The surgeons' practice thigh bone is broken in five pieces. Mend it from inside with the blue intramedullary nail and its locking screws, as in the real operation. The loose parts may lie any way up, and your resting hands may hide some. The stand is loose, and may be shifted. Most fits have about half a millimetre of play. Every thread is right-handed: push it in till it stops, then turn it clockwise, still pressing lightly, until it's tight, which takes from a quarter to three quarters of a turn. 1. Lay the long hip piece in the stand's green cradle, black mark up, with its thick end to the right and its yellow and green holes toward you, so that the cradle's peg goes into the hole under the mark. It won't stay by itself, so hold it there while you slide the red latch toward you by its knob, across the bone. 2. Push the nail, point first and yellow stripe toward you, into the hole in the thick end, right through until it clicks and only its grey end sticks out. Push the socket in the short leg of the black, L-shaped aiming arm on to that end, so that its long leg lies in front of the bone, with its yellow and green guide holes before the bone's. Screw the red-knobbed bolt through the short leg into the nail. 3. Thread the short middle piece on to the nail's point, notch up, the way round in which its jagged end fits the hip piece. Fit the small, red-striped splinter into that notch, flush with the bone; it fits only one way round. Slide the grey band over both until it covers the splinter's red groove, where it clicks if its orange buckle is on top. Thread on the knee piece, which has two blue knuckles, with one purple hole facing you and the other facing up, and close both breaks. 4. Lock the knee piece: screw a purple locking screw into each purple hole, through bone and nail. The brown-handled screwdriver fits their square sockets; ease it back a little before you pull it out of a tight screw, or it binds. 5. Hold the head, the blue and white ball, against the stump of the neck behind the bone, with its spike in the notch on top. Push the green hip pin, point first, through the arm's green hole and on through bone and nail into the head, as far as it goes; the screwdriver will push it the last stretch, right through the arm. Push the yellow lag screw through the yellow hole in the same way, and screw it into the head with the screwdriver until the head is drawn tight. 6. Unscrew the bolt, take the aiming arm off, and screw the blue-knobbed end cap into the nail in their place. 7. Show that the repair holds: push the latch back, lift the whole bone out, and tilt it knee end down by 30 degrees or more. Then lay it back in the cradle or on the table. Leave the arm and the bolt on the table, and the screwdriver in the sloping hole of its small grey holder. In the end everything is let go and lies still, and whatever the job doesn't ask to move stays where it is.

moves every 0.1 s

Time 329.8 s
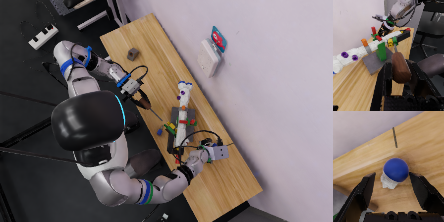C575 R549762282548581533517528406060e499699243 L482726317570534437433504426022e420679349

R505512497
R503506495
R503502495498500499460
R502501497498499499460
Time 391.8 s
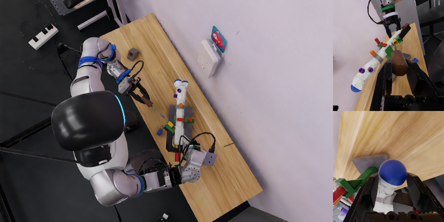C575 R523748281500593537467535412046e487709246 L481729323571519432433548443022e441682354

R503501493497501500490 L499501502
R503502493497501500490
R503502493497502499490
R503502493497502499490
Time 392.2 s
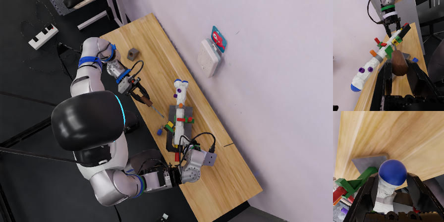C575 R523748281500593537467535412046e487709246 L481729323571520432433548444022e441682354

R503501493497501499490
R503501493497501500490
R503501493497501500490
R501501497498500500516
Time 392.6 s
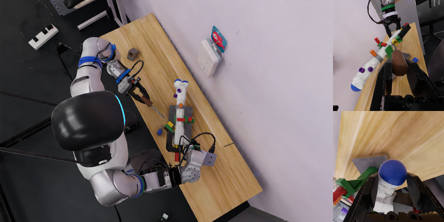C575 R523748281500593537467535412046e487709246 L481729323571520432433548444022e441682354

R500501501499500500516
R500501501500500500514
R498500506
R498500505
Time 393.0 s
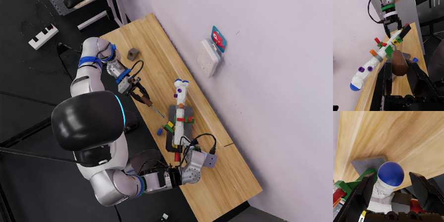C575 R524748280500594535466533412060e488709246 L481729323571520432433548444022e441682354

R497500505
R497500505
R498500505
R498501504
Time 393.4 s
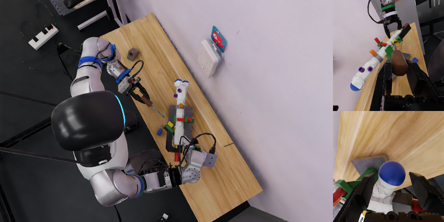C575 R523748281500593536466534412060e487709246 L481729323571520432433548444022e441682354

R498501502
hold
hold
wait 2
R502496498500500497500
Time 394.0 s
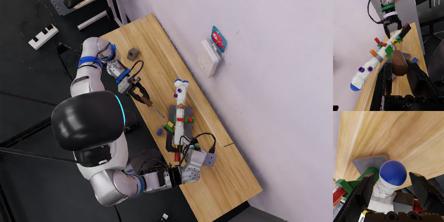C575 R523748281500593537466535412060e487709246 L481729323571520432433548444022e441682354

R502496498
R502496499
R502498499
hold
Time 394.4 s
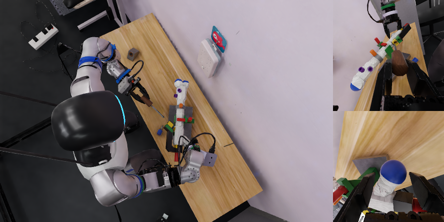C575 R523747281502593537468535412060e487710246 L481729323571520432433548444022e441682354

hold
hold
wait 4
L488505515505486504490
L476510531510472507490
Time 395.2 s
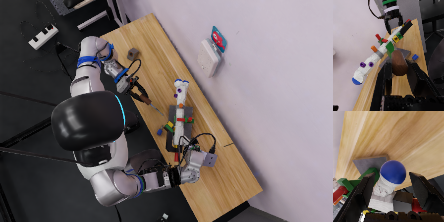C575 R524747281502593537467535412060e487710246 L477731327576525440436548439022e439680354

L470512539513463509490
L474511541514460508490
L472511543515460509490
L469512543514459510490
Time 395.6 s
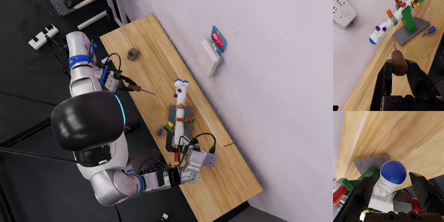C575 R524747281502593537467535412060e487710246 L467735342590541487464554424022e429674354

L466513544515459511490
L463514544515459512490
L461514544514459513490
L460514544514458513490
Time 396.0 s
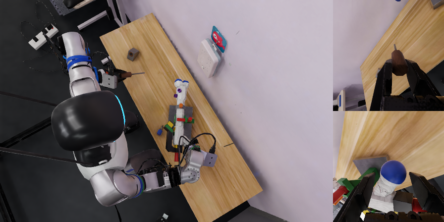C575 R524747281502593537467535412060e487710246 L456738357579549538495566425022e426673353

L461515541513460512490e490508495
L461514540513462512490e491510494
L479511531508475507490
L494509521504488504490
